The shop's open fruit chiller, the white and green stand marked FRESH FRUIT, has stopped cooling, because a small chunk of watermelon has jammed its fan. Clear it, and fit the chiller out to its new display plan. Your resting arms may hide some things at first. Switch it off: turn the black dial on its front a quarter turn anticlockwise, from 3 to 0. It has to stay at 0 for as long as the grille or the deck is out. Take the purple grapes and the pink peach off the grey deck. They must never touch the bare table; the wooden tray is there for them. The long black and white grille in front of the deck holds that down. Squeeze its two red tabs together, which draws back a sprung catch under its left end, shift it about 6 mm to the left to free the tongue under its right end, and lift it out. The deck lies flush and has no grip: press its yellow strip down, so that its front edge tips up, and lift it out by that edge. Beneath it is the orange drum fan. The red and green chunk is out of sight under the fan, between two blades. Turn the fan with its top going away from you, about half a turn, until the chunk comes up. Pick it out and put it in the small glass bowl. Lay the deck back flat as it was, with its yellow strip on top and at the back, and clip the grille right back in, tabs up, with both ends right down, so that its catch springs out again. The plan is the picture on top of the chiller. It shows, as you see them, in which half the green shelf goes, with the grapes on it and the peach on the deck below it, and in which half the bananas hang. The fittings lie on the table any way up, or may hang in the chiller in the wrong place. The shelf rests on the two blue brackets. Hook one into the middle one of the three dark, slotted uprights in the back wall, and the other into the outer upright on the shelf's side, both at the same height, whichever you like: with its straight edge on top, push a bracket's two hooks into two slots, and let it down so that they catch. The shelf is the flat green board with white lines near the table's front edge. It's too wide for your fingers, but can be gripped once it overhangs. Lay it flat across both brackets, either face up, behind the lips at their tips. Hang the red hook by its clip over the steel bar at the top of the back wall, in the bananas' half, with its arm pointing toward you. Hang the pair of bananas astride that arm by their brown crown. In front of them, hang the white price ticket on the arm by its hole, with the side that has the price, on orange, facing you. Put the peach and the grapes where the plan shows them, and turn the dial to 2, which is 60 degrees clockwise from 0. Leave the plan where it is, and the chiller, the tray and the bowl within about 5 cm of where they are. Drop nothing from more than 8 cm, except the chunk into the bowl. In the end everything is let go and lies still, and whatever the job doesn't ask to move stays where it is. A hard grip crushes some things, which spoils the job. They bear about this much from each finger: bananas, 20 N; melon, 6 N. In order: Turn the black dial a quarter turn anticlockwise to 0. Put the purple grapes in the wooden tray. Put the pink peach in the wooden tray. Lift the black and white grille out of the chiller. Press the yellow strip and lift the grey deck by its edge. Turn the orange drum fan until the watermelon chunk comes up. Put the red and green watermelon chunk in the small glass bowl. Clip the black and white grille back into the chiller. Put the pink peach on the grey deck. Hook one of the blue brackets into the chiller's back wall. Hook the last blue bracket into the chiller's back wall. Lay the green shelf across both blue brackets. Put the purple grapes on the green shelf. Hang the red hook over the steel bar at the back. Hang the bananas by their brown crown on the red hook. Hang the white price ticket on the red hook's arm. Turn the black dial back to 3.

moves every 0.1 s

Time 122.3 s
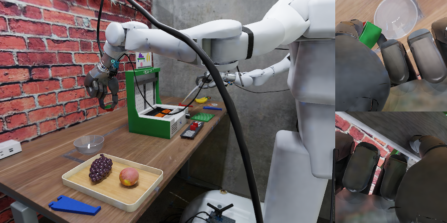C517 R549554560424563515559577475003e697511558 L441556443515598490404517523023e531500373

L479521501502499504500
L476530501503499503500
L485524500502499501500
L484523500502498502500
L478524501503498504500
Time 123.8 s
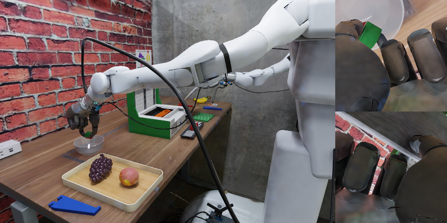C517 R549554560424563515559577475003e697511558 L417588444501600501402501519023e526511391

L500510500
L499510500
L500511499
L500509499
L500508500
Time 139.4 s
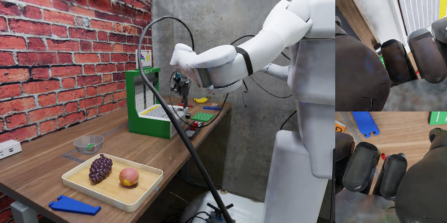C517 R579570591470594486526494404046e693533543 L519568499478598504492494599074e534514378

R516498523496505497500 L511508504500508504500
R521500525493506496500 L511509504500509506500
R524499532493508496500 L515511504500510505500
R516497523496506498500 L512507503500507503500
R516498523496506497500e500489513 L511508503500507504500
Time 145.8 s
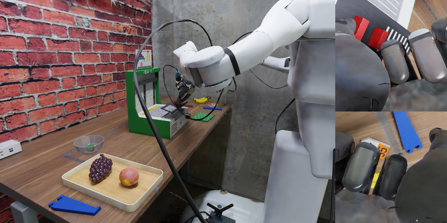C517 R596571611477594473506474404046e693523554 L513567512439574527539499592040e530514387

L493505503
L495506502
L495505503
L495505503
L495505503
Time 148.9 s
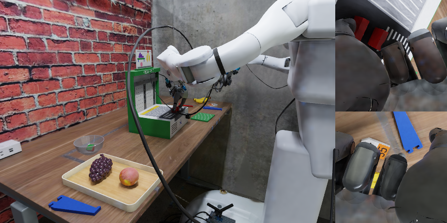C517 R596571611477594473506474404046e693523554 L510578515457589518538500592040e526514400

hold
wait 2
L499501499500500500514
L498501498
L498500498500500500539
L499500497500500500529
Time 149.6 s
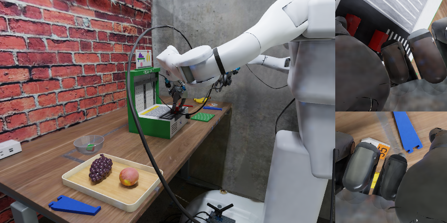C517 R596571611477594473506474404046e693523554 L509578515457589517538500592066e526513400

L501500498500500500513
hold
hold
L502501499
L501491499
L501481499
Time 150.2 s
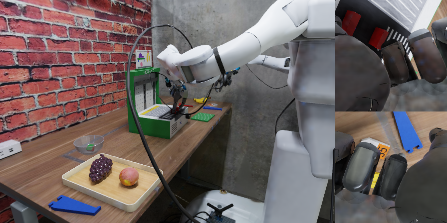C517 R596571611477594473506474404046e693523554 L510576514458589517538500593073e525513400

L498474500
L497472501
L497483500
L497493500
hold
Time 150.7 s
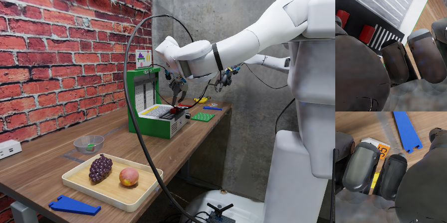C517 R596571611477594473506474404046e693523554 L509568515457589518538500593073e524510400

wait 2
L506492498499492501500
L513484495498484502500
L518481494499482502508
L518483492499482501508
L517482490499481501505
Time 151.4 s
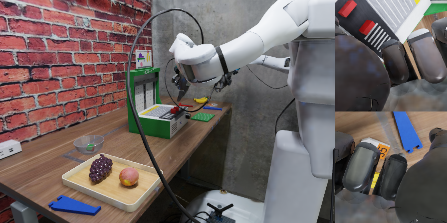C517 R596571611477594473506474404046e693523554 L514560511452588501509504599079e526513396

L517481488499481501500
L517481485500482500500
L516481483500482499500
L512481478500482498500
L511481476501482497500
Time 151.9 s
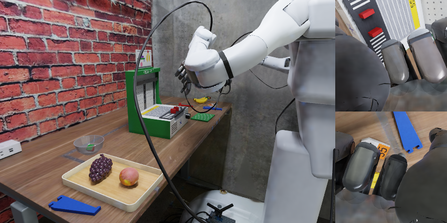C517 R596571611477594473506474404046e693523554 L520550501455588483475505597080e529516393

L507484471502482497508
L504486468502483496508
L502491476501488497500e500489483
L499494475501490497500e500482477
L496495468501489497500
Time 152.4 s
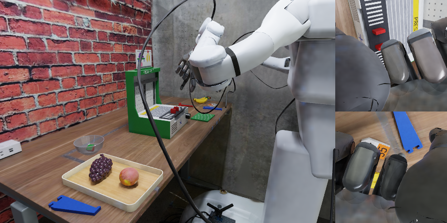C517 R596571611477594473506474404046e693523554 L521545488465591476452505588087e531513384

L493493464501488497500
L493497464501489496500
L491500463501489496500e514469458
L489501462501489496500e519463456
L491500472500492498500
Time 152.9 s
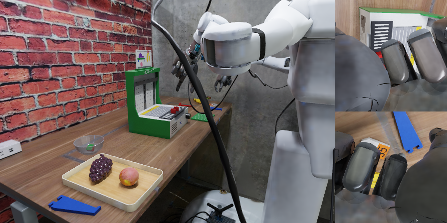C517 R596571611477594473506474404046e693523554 L517543471477593472438507578087e537500366

L490502473500493498500
L491506469501493496500
L486506461501491497500
L489504470500494499500e529488478
L492508470500494497500e532523482
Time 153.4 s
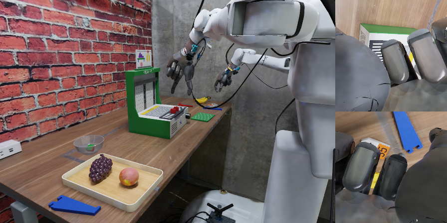C517 R596571611477594473506474404046e693523554 L513544459482595473431508572087e548490354

L491512463501493495500
L488514457502490494500e542564486
L491512466502491494500e533550492
L493511472503493495500
L490510471503494496500
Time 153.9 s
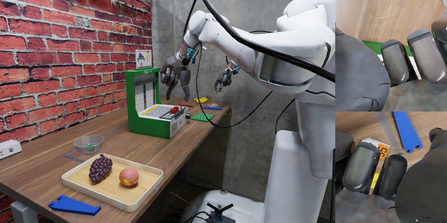C517 R596571611477594473506474404046e693523554 L508548444491596474425511565087e562509349

L487513465503492495500
L491510475502495496500
L492511475502495497500
L490513471502494497500
L487515466503493496500e521506494
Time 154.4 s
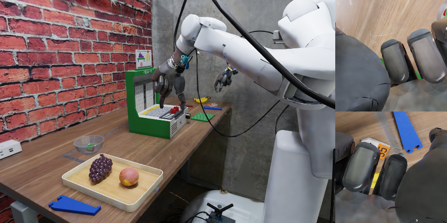C517 R596571611477594473506474404046e693523554 L502554431498597477420513558087e572516347

L491511476502495497500e513501495
L492512475501495497500
L490514472502495496500
L487516467503493496500
L491512476502495497500
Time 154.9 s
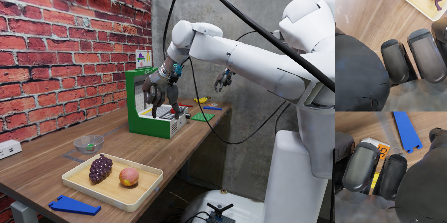C517 R596571611477594473506474404046e693523554 L497559419505598480416515552087e578517346

L492513476502496497500
L490515473503495497500
L488518467503493496500
L492513477502495497500
L492513477502496498500
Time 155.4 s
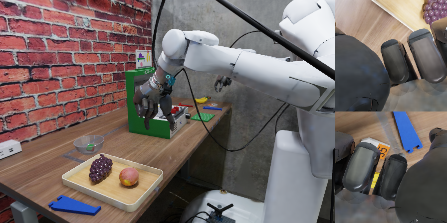C517 R596571611477594473506474404046e693523554 L492565406510598485413516546087e581519346

L490516474502495497500
L488519469502494496500
L491513477502496498500
L492510481502496499500
L493509483502496499500
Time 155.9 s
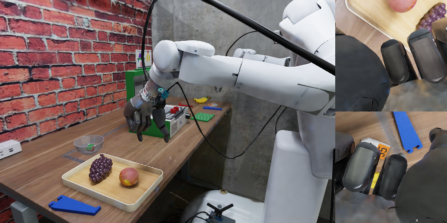C517 R596571611477594473506474404046e693523554 L488572395515598489411518541087e582519346

L494510484502497498500
L494507487501498499500
L495506490501498499500
L497505492
L497505493501498499500
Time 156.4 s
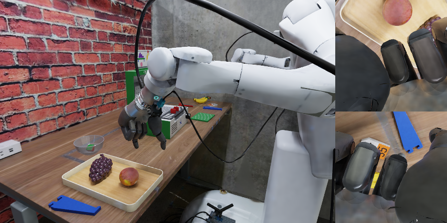C517 R596571611477594473506474404046e693523554 L485575390517598491410519538087e581519346

L497504494
L497504494
L497504494501499499500
L498503495
L499501498
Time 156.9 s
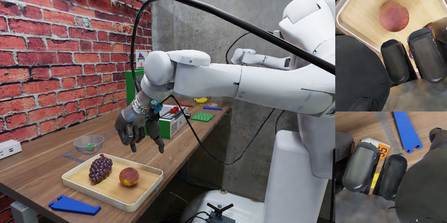C517 R596571611477594473506474404046e693523554 L484577387518598492409520537087e580519346

hold
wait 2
L486505499502502505500
L473509497505504509500
L478508497504502506500
L480508497504502505500
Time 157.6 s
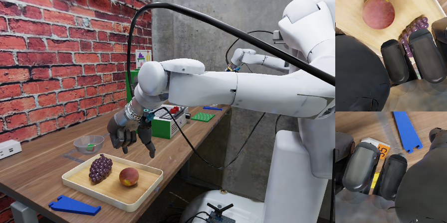C517 R596571611477594473506474404046e693523554 L476579387508600497409509541087e577520348

L480508498504503507500
L482509497503502506500
L487506499503501504500
L493507499
L497509499
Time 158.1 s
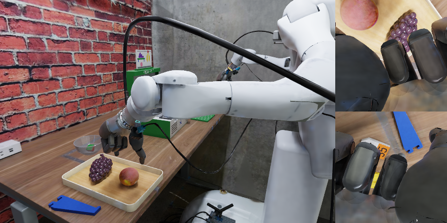C517 R596571611477594473506474404046e693523554 L469583386501600501410500544087e573521350

L499510500
L499509500
L499508500
L499508500
L500508500
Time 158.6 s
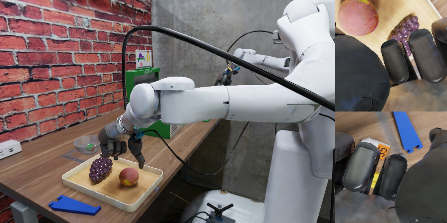C517 R596571611477594473506474404046e693523554 L469587386501600501410500544087e572522351

L500506500
L500503500
hold
hold
L501511500
L501522500
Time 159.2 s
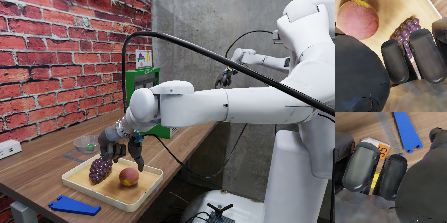C517 R596571611477594473506474404046e693523554 L468590386500600501410500544087e572522351

L502528501
L501527501
L501515501500500500460
L501505501500500500460
L499500501500500500460
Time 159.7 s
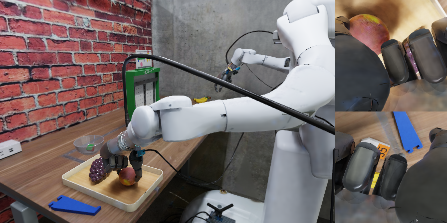C517 R596571611477594473506474404046e693523554 L469598386501600501410500544055e571525353

L500500500500500500460
L500500500500500500460
L500500499500500500460
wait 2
L500489500
L500478500
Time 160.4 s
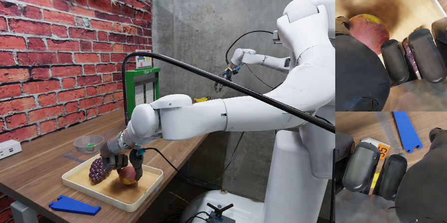C517 R596571611477594473506474404047e693523554 L469597386501600501410501544055e571524353

L499471500
L499471499
L499483498
L499494498
hold
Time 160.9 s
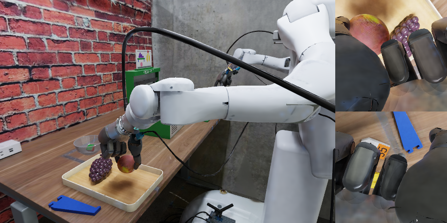C517 R596571611477594473506474404047e693523554 L469587386501600501410500544055e572522351

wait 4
L503495514
L506491528
L508488537499500500490
L506493525
L505494526
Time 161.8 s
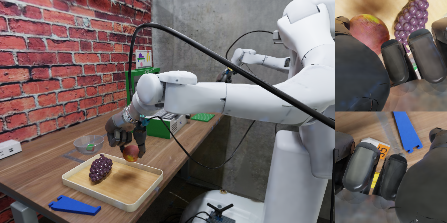C517 R596571611477594473506474404047e693523554 L471583397501600499410501543055e575525351

L505494530
L506491539
L504493527
L503493527500500502490
L503493532
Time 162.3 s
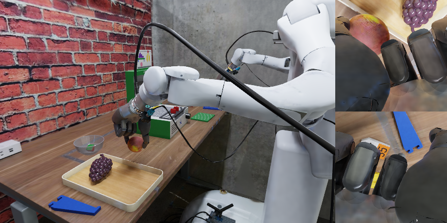C517 R596571611477594473506474404047e693523554 L473580410501600498409501542055e576528353

L505491541
L502494527
L501494527501501501490
L502493531501500501490
L504491540
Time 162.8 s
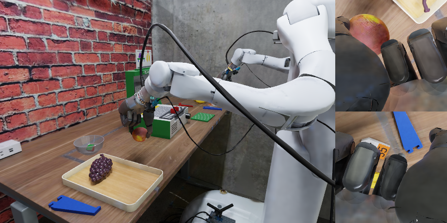C517 R596571611477594473506474404047e693523554 L475577425500600499409500542055e574531357

L502494527
L501494528501501502490
L501494532
L504492541502501501490
L502494528
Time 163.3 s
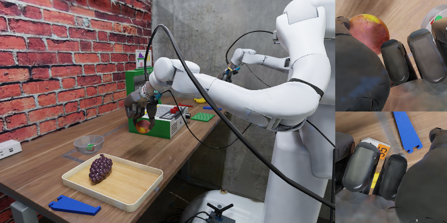C517 R596571611477594474506474404047e693523554 L476575439498600500410498543055e571534362

L501494528
L501494532501500501490
L503492542
L502494529
L501493529e489502510
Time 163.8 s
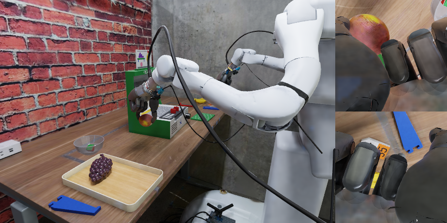C517 R596571611477594474506474404047e693523554 L477573453498600501410498543055e567537368

L500493532e486503514
L502492540501501501490
L502494528
L502494529
L501494533
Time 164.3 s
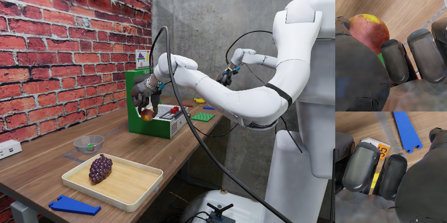C517 R596571611477594474506474404047e693523554 L478571467497600501409497542055e561539376

L502492542
L501494529
L501494528
L501495532
L503493541
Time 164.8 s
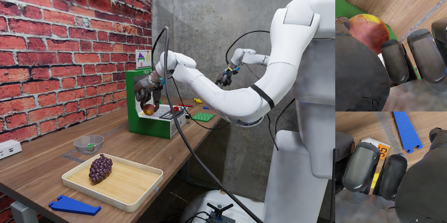C517 R596571611477594474506474404047e693523554 L479569482497600501410497542055e556542387

L502494528
L501494528501501499490
L500494532
L502492541500501499490e483496530
L502494528e487495519
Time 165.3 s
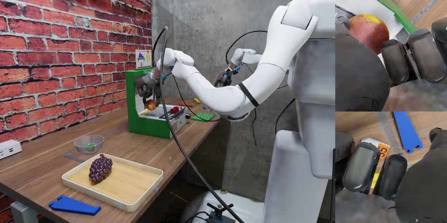C517 R596571611477594474506474404047e693523554 L480567496499600501410498543055e550541399

L501497527500501499490
L500500530
L502499534500502499490
L502498524
L500505512
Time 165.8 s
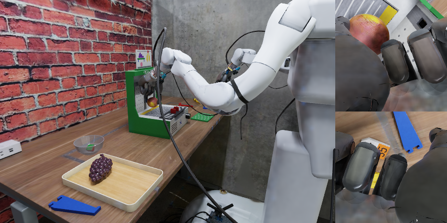C517 R596571611477594474506474404047e693523554 L481567508501600501410500545055e547540408

L499512505
L500515502
L501514502
L501511502
L501509501
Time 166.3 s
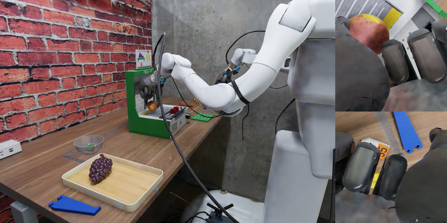C517 R596571611477594474506474404047e693523554 L480572509500600501410500545055e548541408

L501509501
L501509501
L501509501
L501506501
L501504500500500499526
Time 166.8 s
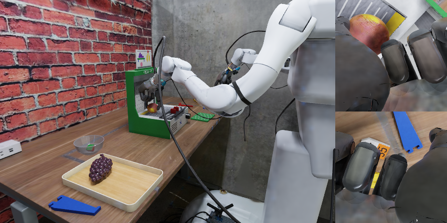C517 R596571611477594474506474404047e693523554 L480576509501600501410500544055e549542408

L500502501500500500526
L500501501500500500522
hold
hold
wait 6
R499502500501497507500 L500486500
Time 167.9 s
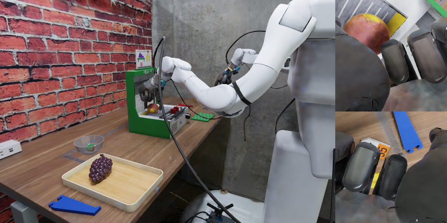C517 R595571611475593474508475403047e694524552 L481576509501600501410501544075e549542408

R498504500501495515500 L500472500
R502507500501496518500 L498460502
R503507503502497518500 L496459502
R506511502507499513500 L497473502
R507515501513501510500 L497487501
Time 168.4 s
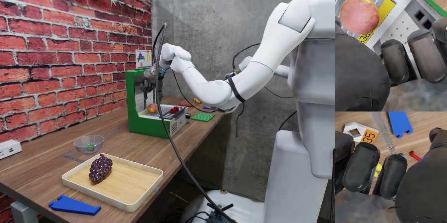C517 R595573612452586481519489403047e699534532 L481563509501600501410500545075e545539410

R506518497515505503500 L499497500
R505522494514508497500
R498521495510511495500
R495522495506514494500
R489520497503516496500
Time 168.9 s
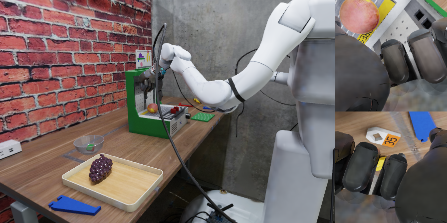C517 R598584614458590508499508400047e698539522 L481563509501600501410500545075e545539410

R485519498501516497500
R483519500497516498500
R483518502495517499500
R483515504495517500500
R483514503495516500500
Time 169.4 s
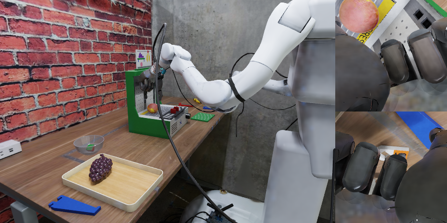C517 R593593615465593515468503405047e680549527 L481562509501600501410500544075e545539410

R487508502497509500500
R490507501499503500500e477512486
R496510501e483512475
R499513500
R500509502 Le496497497
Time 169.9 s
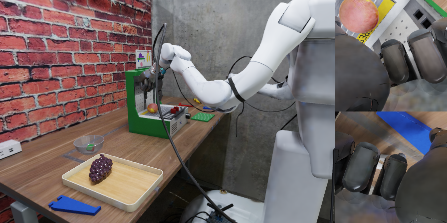C517 R590597615466593515463501407047e670553524 L480562509501600501410500544075e545539410

R499507502499501501500 Le496497497
R498507501e489506485
R499507502e487506483
R500508501
R501504502
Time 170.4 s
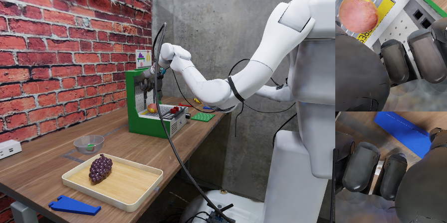C517 R590601615466593514462500407047e667555518 L480562509501600501410500544075e544538410

hold
hold
hold
R499502500
R499505500
R500505500
